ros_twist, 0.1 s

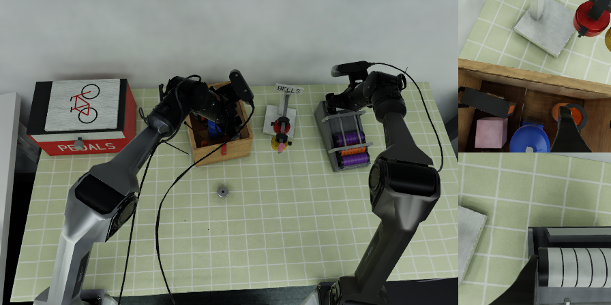R 507 -384 100, 38 -1 -92, 12 -99 6, 84. L 435 -76 149, 19 -49 -85, -93 -36 0, 36. Camera -1 -7 909, 41 -6 -91, -5 -100 4

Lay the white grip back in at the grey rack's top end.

right_twist: {linear: {x: -0.001, y: 0.000, z: -0.005}, angular: {x: 0.08, y: -0.02, z: 0.02}}
right_gripper: {position: 0.070}
left_twist: {linear: {x: 0.000, y: 0.000, z: 0.000}, angular: {x: 0.00, y: 0.00, z: 0.00}}
left_gripper: {position: 0.035}
